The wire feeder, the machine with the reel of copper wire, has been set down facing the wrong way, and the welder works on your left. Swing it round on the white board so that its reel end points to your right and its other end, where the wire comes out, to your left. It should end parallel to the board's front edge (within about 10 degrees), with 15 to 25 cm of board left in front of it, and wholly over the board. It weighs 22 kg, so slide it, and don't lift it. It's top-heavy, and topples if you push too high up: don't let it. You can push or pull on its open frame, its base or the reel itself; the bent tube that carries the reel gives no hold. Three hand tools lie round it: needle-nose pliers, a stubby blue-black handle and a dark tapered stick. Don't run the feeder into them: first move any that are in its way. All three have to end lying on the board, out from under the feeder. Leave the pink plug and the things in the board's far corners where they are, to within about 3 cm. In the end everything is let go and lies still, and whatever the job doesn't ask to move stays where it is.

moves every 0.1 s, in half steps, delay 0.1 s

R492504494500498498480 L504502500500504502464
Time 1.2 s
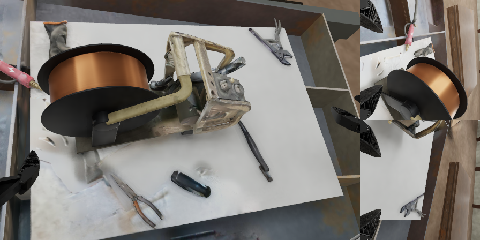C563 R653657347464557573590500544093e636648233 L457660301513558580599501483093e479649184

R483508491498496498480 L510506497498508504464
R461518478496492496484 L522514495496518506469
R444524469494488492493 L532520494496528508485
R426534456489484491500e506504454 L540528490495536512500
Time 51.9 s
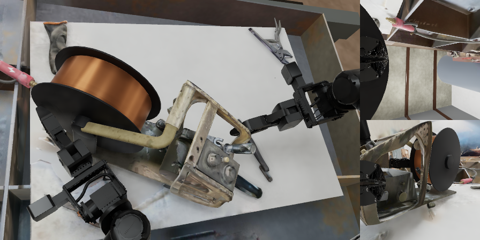C563 R578671320411535472533594511000e647603279 L463676327435504576497400503000e484654207

R500510468494494496500 L529490526504508498500
R500510468494492498500 L529490526504510498500
R500510468494492498500 L530490528504510498500
R500510468492492498500 L530490528504508498500
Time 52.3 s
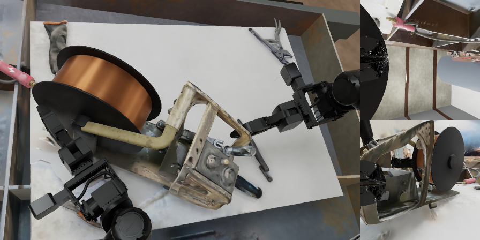C563 R578671318411535470533594512000e648602279 L464676328436504576497400503000e485654208

R500510468492492498500 L532490528504508498500
R500510470494494498500 L531490526504510496500
R500512470494494496500 L531490526504510496500
R500512466494494496500 L532490528504512498500
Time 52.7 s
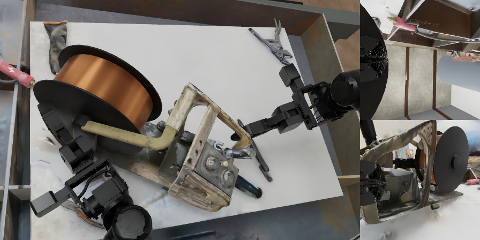C563 R578671317412535468533594512000e648602279 L464676329435504576497400503000e485654209

R500512468494494498500 L532490528504512498500
R500512470494496498500 L531490526504512498500
R499508480496496498500 L525494519502510498500
R499504486 L521496513500508498500
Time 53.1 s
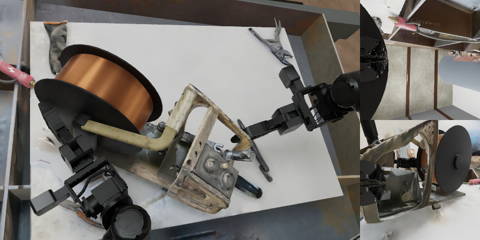C563 R578671316412535467533594512000e649602278 L464676330437504577497400503000e484654209

R499502490498498498500 L518498509500506500500
R499502490 L518498509
R498500494e498492504 L516500507
R498498496e496492506 L512502503
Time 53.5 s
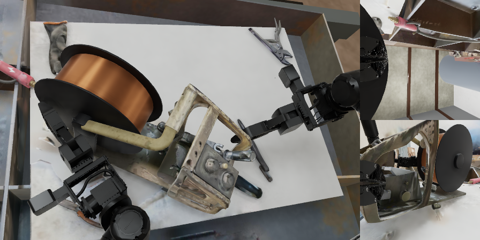C563 R578671316413536467534593513000e648602279 L464676330437504577497400504000e484654209

R500496500500498500500 L510504501500504498500
R498494504 L506506500498502498500
R498496506 L504506498
L504502498
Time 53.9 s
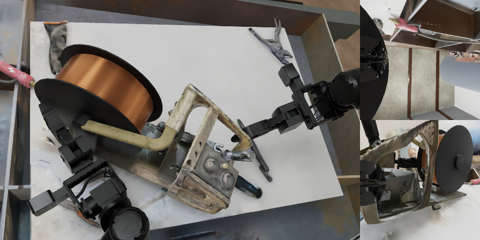C563 R578670316413536466533593513000e648601279 L464677329438505578497400504000e484654208

hold
hold
hold
R499502490 L508496506500502500500
R499502482 L513494509502506500500
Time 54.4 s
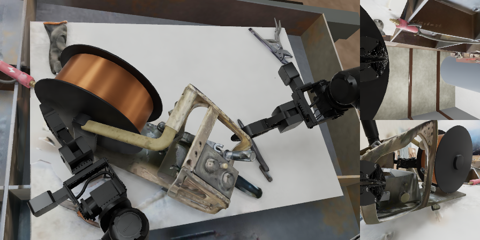C563 R578671316413536466534593513000e648601279 L465677329438506578497400505000e483654208

R501504478498500502500 L517490515504506500500
R501508474494498500500 L521486519504506500500
R500512468492498498500 L523486523504506498500
R500512462490496499500 L527484527504508498500
